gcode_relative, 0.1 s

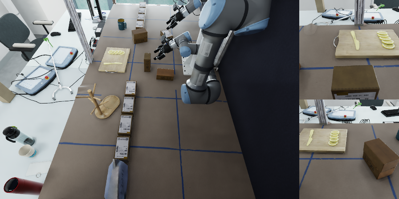R 290 -229 245, 72 -1 -69, -1 -100 0, 88. L 395 67 152, 78 -1 -62, -1 -100 0, 87. Camera 408 1111 1003, 1 -57 -82, -100 -3 1

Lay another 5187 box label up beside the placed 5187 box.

T1 G91 G1 X0.0 Y0.0 Z0.0 A0.0 B0.0 C0.0 S87.6
T2 G91 G1 X-0.8 Y-0.4 Z-0.8 A0.2 B-0.9 C0.0 S87.8
